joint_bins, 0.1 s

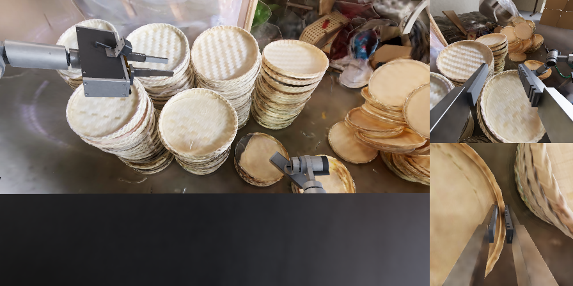R joints 103 -105 -74 -63 -32 58 46, 439 -320 77, 23 -23 -94, -73 -68 -1, 10. L joints -121 -59 128 -127 -61 59 7, 531 117 605, 33 -85 -42, -93 -36 0, 38. Torso joints 123. Base. Camera 145 0 961, 45 0 -89, 0 -100 0

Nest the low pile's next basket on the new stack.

128 128 128 130 128 126 129 105 128 128 128 128 128 128 128 105 128 128 128 128
